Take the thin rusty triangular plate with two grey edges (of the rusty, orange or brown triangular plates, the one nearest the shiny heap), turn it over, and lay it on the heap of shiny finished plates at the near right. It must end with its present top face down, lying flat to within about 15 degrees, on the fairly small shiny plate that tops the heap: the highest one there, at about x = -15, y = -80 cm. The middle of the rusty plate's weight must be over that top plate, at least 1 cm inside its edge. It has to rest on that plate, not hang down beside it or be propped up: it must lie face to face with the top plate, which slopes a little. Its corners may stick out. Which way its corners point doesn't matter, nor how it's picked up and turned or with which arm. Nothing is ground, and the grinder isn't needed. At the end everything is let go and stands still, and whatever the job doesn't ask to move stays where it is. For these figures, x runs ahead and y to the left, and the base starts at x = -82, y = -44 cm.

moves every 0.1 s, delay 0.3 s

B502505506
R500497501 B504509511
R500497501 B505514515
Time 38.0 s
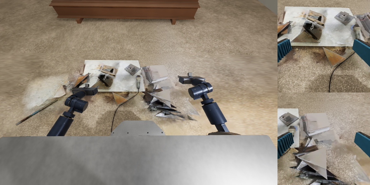C564 R602668374503567574600499498092e605628248 L391685358500569573600500500091e385631232 E500565

B507517518
R500498501 B507519519
R500498501 B508519520
B508519520
B508519520
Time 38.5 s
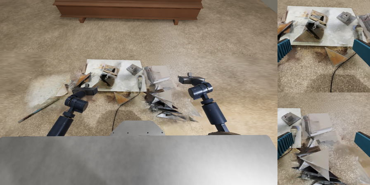C565 R602669375501567574600499500092e609629248 L392686355499569573600500502091e389632229 E500565

B508519521
B508519521
B508519521
B508519520
B508519520
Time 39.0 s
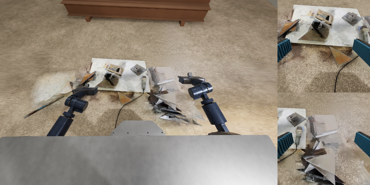C564 R601669376501567574600499500092e608628249 L391685355498569573600500502091e388631229 E500565

B508519520
B508519520
B508519521
B508519521
B508519521
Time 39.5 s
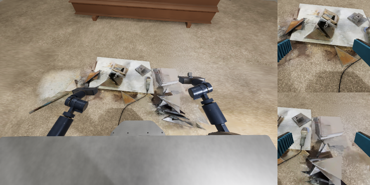C564 R602667374502567574600499499092e607627248 L391684356499569573600500501091e387630230 E500565

B508519521
B508519520
B508519520
B508519520
B508519520
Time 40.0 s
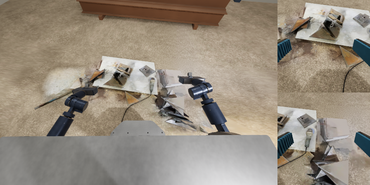C564 R600667375501567574600499500092e607626249 L390683355499569573600500502091e387629229 E500565

B508519520
B507519521
B507519521
B508519521
B508518520
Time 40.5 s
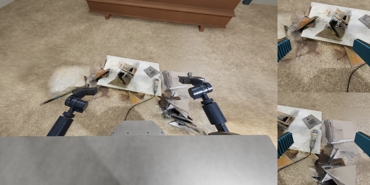C564 R602668370502567574600499499092e608628244 L392685351499569573600500502091e388631225 E500565

B508518520
B508518520
B508519520
B508519521
B508519521
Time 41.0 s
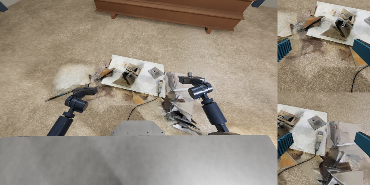C564 R600670376501567574600499500092e606629250 L390686356499569573600500502091e387632230 E500565

B508519521
B508519520
B508519520
B508519520
B508519520
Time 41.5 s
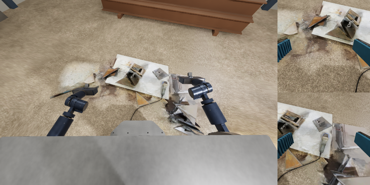C564 R602668377501567574600499500092e609627251 L392684357498569573600500502091e389630231 E500565

B508518521
B508518520
B508518521
B508518521
B508519521
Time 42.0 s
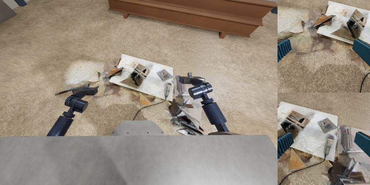C564 R605671377501567574600499500092e612630251 L395687357499569573600500502091e392633231 E500565

B508519521
B508519520
B508519520
B508519520
B508519520
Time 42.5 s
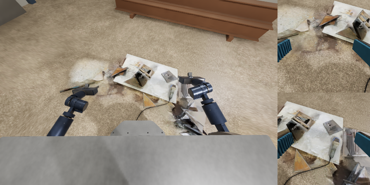C564 R599670376500567574600499501092e607630250 L389687353498569572600500503091e388633227 E500565

B507519521
B507519521
B507519521
B507519521
B506519520
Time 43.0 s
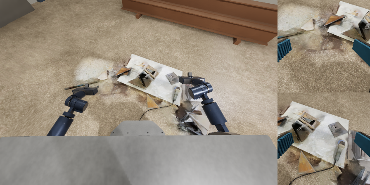C564 R601668374501567574600499500092e608628248 L391685354499569573600500502091e388631228 E500565

B506519520
B506519520
B506519520
B506519521
B506520520
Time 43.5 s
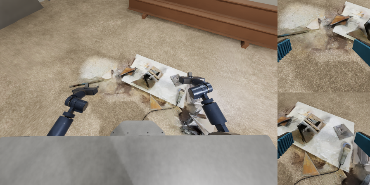C564 R605671376501567574600499500092e612631250 L395688356498569573600500502091e392634229 E500565

B506520521
B506520521
B507520520
B507519521
B507519520
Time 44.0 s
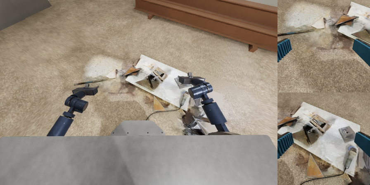C565 R601671367501567574600499499092e607631240 L391688348499569573600500502091e387634222 E500565

B506519520
B506519520
B506520521
B506520521
B506520521
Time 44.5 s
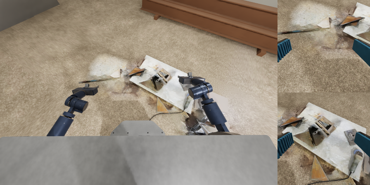C564 R602668379501567574600499500092e609627252 L392684357498569573600500503091e389630231 E500565

B506520521
B507519520
B507519520
B507519520
B506519520
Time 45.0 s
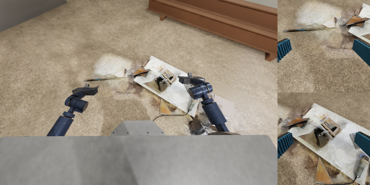C564 R601669377501567574600499500092e607628250 L391685357499569573600500502091e387631231 E500565

B506520521
B506520521
B506520521
B507520521
B507520520
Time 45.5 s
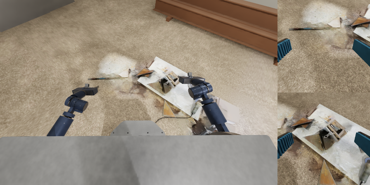C564 R602669375501567574600499500092e608629249 L392686355499569573600500502091e389632229 E500565

B507519520
B506519520
B505515515
B503510510
B501506506
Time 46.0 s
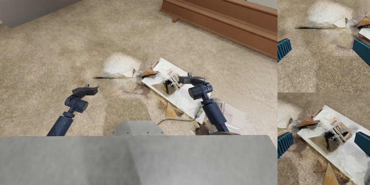C564 R607666373501567574600499500092e614626246 L397682352499569573600500502091e394629227 E500565

hold
hold
hold
hold
hold
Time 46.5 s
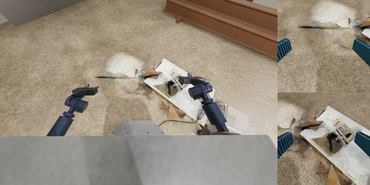C564 R604669374502567574600499499092e610629248 L394686356499569573600500501091e390632230 E500565

Re500500500
R499500500500501501500e501500500
R499500501500502502500e502499501
R498499501500502503500e503499501
R497499501500503505500e503499501
R497500502501504506500e504499501
R497500502501504507500e506498501
R496499502500505508500e507498502
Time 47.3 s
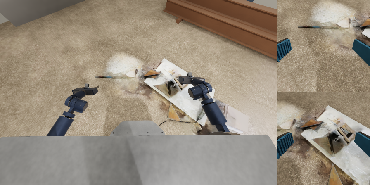C564 R606669373500567574600503497092e615629247 L397686352498569573600500502091e394632226 E500565

R496500502500506509500e507498504
R495500502500507510500e508497503
R495500502500507511500e508497503
R495501502499507511500e509497504
R495502501499508512500e509496504
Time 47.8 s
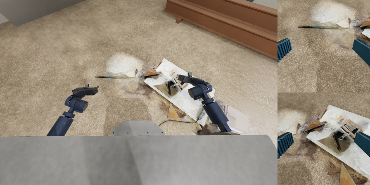C564 R604669374498567574597518487092e618628248 L397686352498569573600500502091e394632226 E500565

R496502501499509512500e510496503
R495503501499509513500e510496503
R495503500498510513500e511496503
R496504499498510514500e511495504
R497506499498510514500e512495503
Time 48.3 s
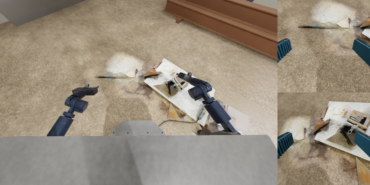C564 R601670374494567574588539472092e623626250 L397686352498569573600500502091e394632226 E500565

R497507498497511515500e512495503
R497507497496512515500e511494504
R498508496496513515500e512494504
R499509496496513515500e512494503
R500510495496513515500e512494503
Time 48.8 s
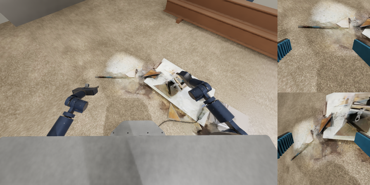C564 R599673373491569572567558453092e629624251 L397686352498569573600500502091e394632226 E500565

R501511494495514516500e512493503
R502511494495514516500e512493503
R503512493494515515500e512493503
R504514492494515515500e512493503
R506514491494516515500e512492502
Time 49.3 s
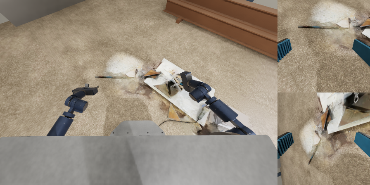C564 R599678371488572568533568435092e635620253 L397686352498569573600500502091e394632226 E500565

R507514490493516514500e512492502
R508515490493516514500e511492502
R509515490494517514500e511492502
R511515489493518513500e511492501
R511515488493518512500e511492502
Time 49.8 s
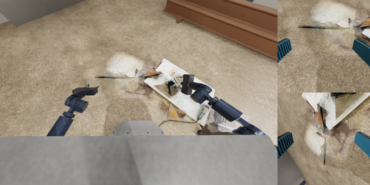C564 R601686366487577563493563422092e640617254 L397686352498569573600500502091e394632226 E500565

R512516487493518512500e511492501
R514516487493518512500e511492500
R514515487494519512500e510492500
R515514487494519511500e510492500
R516515486494518510500e509492500
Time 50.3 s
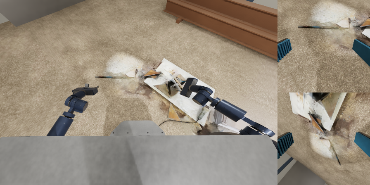C564 R607694360489582557454546424092e646613255 L397686352498569573600500502091e394632226 E500565

R516514486494518509500e509493500
R516513486494518509500e508493500
R516513487494518509500e508493500
R517512487495518508500e508493500
R517511487496517507500e508493500
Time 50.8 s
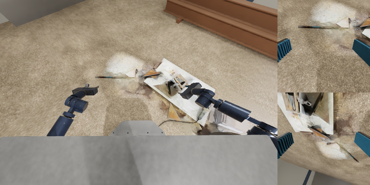C564 R614701353492586551424527442092e650609255 L397686352498569573600500502091e394632226 E500565

R517510487496516506500e507493500
R516510488496515506500e506494500
R515509489496515506500e505495500
R514508489496514505500e505495500
R514508489497513504500e505495500
